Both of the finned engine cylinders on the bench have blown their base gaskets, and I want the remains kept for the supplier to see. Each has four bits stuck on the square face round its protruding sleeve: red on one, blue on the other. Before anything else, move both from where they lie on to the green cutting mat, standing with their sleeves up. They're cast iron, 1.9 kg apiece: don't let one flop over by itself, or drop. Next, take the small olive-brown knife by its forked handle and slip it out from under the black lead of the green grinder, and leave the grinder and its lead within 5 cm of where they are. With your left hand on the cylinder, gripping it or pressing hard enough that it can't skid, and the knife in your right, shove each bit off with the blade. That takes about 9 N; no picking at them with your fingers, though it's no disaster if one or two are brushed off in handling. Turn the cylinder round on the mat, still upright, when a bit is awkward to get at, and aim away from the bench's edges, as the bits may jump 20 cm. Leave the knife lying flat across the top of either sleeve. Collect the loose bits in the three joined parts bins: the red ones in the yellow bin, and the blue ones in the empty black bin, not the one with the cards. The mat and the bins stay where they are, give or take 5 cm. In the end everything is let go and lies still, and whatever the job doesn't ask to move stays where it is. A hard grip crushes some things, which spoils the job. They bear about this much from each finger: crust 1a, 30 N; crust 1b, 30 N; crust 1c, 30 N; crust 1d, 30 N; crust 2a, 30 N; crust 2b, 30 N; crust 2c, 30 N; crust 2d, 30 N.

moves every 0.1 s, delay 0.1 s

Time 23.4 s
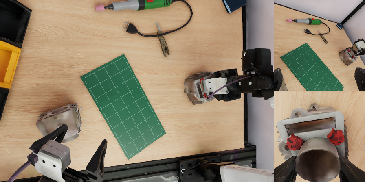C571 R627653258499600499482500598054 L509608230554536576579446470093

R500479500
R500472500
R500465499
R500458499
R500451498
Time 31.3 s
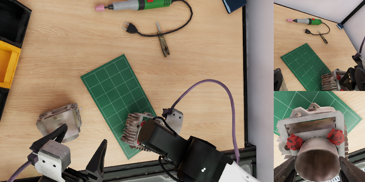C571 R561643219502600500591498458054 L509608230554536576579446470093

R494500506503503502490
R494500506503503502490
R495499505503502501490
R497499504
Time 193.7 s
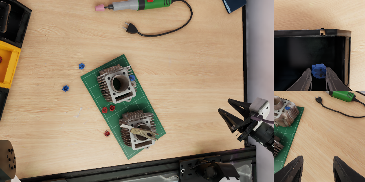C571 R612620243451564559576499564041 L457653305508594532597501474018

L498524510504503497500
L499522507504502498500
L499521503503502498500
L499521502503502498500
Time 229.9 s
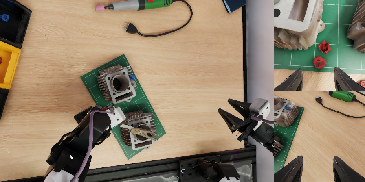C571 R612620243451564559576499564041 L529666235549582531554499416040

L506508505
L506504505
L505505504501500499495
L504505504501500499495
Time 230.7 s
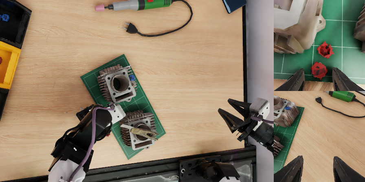C571 R612620243451564559576499564041 L531671236549581531554499416035

L501499501501500499495
L500500501500500500495
L500500501500500500494
L500499501500500500494
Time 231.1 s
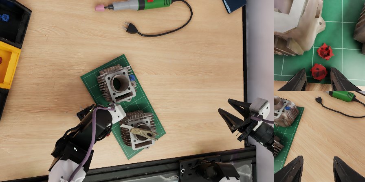C571 R612620243451564559576499564041 L531671236550581532554500416030

L500499501500500500494
L500499501500500500494
L501499501500500500494
L501499501500500500494
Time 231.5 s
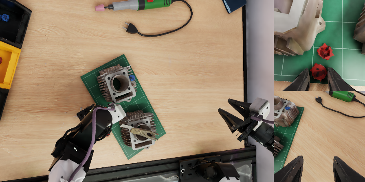C571 R612620243451564559576499564041 L531671236550581532554500416021

L501499501500500500494
L501499501500500500494
L500499501500500500495
L500499501500500500495
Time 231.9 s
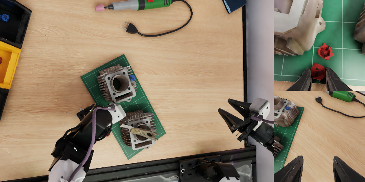C571 R612620243451564559576499564041 L531671236550581532554500416019

L501499501500500500507
hold
hold
hold
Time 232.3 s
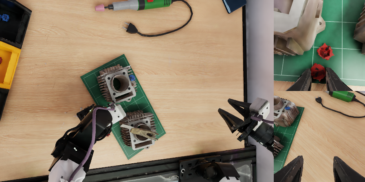C571 R612620243451564559576499564041 L531671236550581532554500416019

L492481498
L484463494
L472444500499497501500
L466433508498495502500
L456441514493493504500
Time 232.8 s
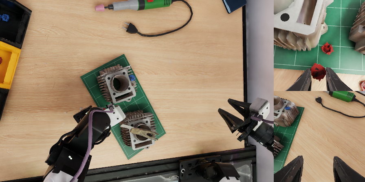C571 R612620243451564559576499564041 L526655239549579537558502418019

L449455511488492507500
L446478505485493508500
L450491501486494507500
L456500500486496506500
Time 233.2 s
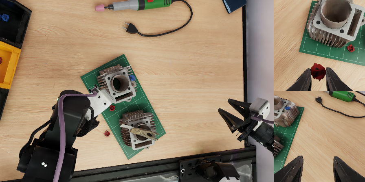C571 R612620243451564559576499564041 L511641248540583539568501427019

L469504497489498504500
L471502502491498503500
L469501506493497502500
L462500513493494503500
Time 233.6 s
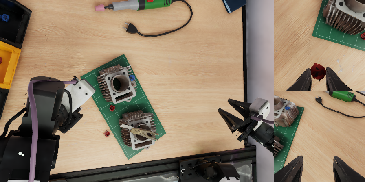C571 R612620243451564559576499564041 L500642250533588532573498432019

L470500510495496502500
L471500510495496502500
L468500510494496503500
L460500515494493503500
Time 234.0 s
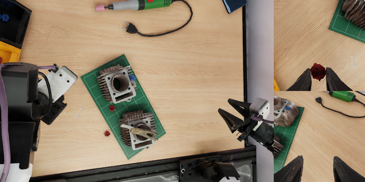C571 R612620243451564559576499564041 L490642255529591531578496438019

L467501511495495503500
L467502509494495504500
L466501509494495504500
L459500515493493504500
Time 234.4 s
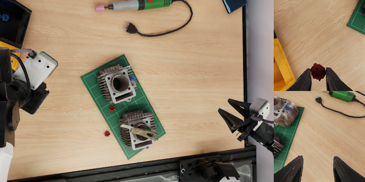C571 R612620243451564559576499564041 L480642261524593529583496444019

L465501510494494504500
L466502508493494504500
L466502507493494504500
L459501512493492504500
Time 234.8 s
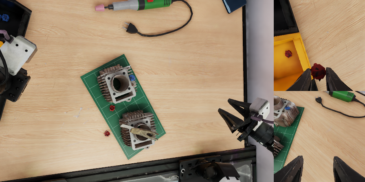C571 R612620243451564559576499564041 L469642267519595526587496451019

L464502508494493504500
L466507506493494504500
L466509506492494504500
L460511511492492504500
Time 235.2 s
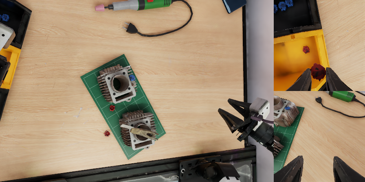C571 R612620243451564559576499564041 L458643272513596524591498458019

L466510507493493503500
L472520502493494503500
L478528499494496502500
L478534501495496502500
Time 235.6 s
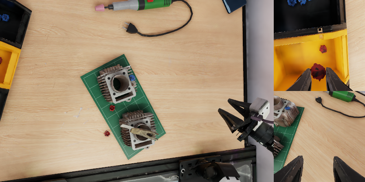C571 R612620243451564559576499564041 L450648276509598519593498464019

L480528503497496502500
L486526501499497502500
L492523499
L495525497
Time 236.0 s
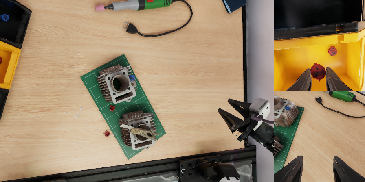C571 R612620243451564559576499564041 L445655278507598518594499467019

L497526495
L497525495
L497522495
L497519494
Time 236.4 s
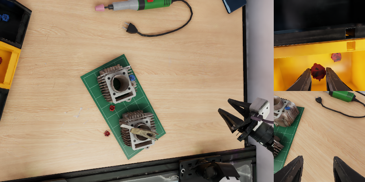C571 R612620243451564559576499564041 L445660278507598518594500467019

L497518493
L498518492
L498519491
L498516491497499499514
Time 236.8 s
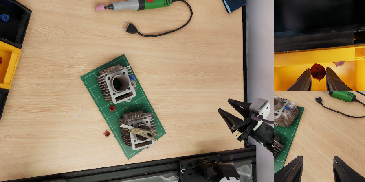C571 R612620243451564559576499564041 L445664278506598519594500467019

L498513492497499499510
L498510492497499499510
L498508491
L498507492
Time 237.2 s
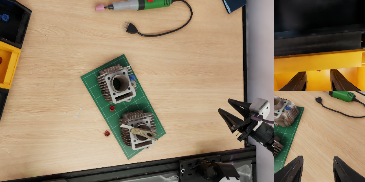C571 R612620243451564559576499564041 L445665278507598518594500467031

L498507492
L498506492
L499506493
L499504495
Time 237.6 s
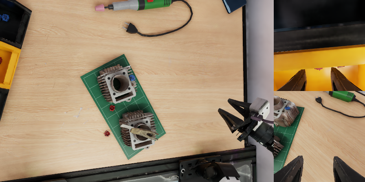C571 R612620243451564559576499564041 L445666277507598517595499467031

L500502498
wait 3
L500479500
L500460500
L501441500501500501511
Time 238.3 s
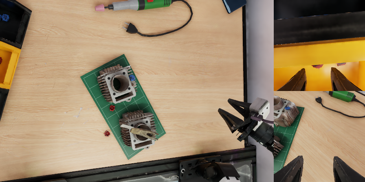C571 R612620243451564559576499564041 L445666276508599515595497468032

L501426502502500501511
L514438490502500501507
L527454478
L539472467
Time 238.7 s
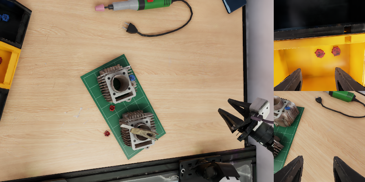C571 R612620243451564559576499564041 L445651276506598518595500468042

L537484472
L538488476
L536489478
L539490474503498501500
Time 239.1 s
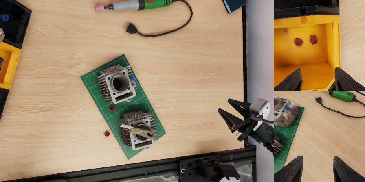C571 R612620243451564559576499564041 L456651267508599513595497467042

L532486483505499501500
L532484486507498501500
L532486486506498501500
L538490479505498501500
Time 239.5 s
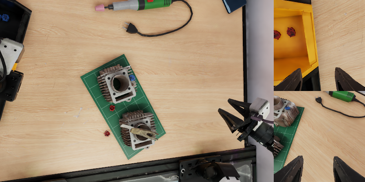C571 R612620243451564559576499564041 L466650260507599514595497468042

L532489484504499501500
L531489484505498500500
L531490483505497500500
L538493477504498500500
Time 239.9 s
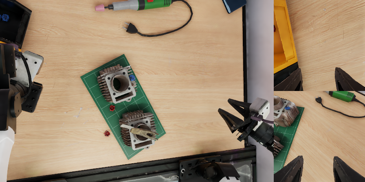C571 R612620243451564559576499564041 L476649253507599515595498467042

L532490482504498500500
L531490484505497500500
L530492483504496500500
L536494477503497501500
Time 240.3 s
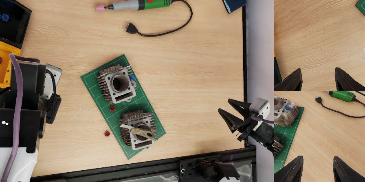C571 R612620243451564559576499564041 L487649247507599516594499467042

L531492482504498500500
L529492481504496500500
L530493479503495500500
L536494476503496500500
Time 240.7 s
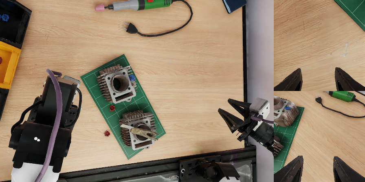C571 R612620243451564559576499564041 L497648240506598516594500467042

L530494480503497499500
L527494480503496499500
L527494479503495500500
L534494475503496500500
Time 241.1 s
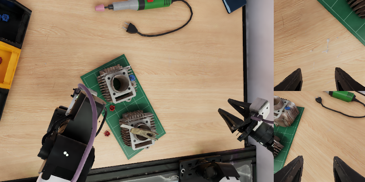C571 R612620243451564559576499564041 L507648234507598517594499467042

L529494478503496500500
L526495479503495500500
L526495478503494500500
L532495474503496500500
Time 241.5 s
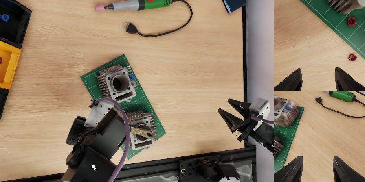C571 R612620243451564559576499564041 L518648227507598518594500467042

L526495479502496500500
L526500482502495500500
L528503483502494500500
L533505481503496500500
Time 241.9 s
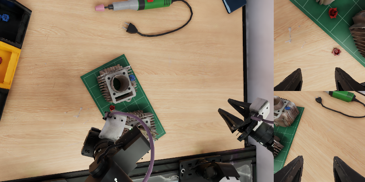C571 R612620243451564559576499564041 L526650219505598517594501467042

L530501486504497498500
L521504497505496497500
L514507505505495496500
L510511506505497496500
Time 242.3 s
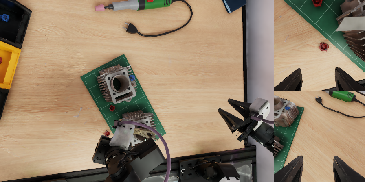C571 R612620243451564559576499564041 L532654215505598517595501469042

L506515503504498498500
L505514501503499499500
L506510502503500499500
L506508501503500499500
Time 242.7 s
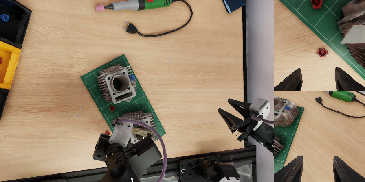C571 R612620243451564559576499564041 L532659215505598518596500471042

L505507500503501499500
L505507500503500499500
L504508500503501499500
L504505500503500499500
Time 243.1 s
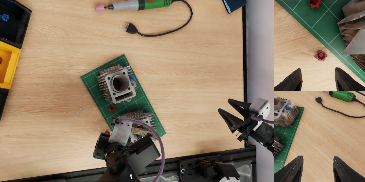C571 R612620243451564559576499564041 L533662215506598518596500471042

L504502500503501500500
L504499501503501500500
L504499501503501500500
L503498501
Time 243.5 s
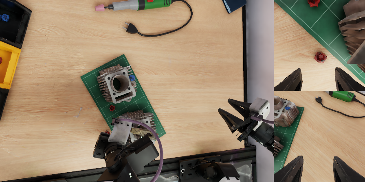C571 R612620243451564559576499564041 L533663215506598518596500471042

L503498500
L502498500
L501498500
L501498501
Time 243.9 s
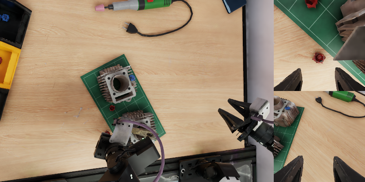C571 R612620243451564559576499564041 L534663215506598520595501470042

hold
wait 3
L501506501
L500513501
L500518501499500499500
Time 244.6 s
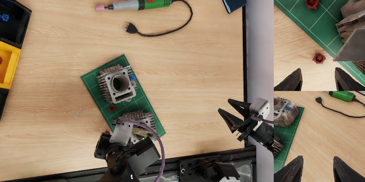C571 R612620243451564559576499564041 L534663216507597521595500470042

L498521501
L499518501
L500514502
L500513502499500499495
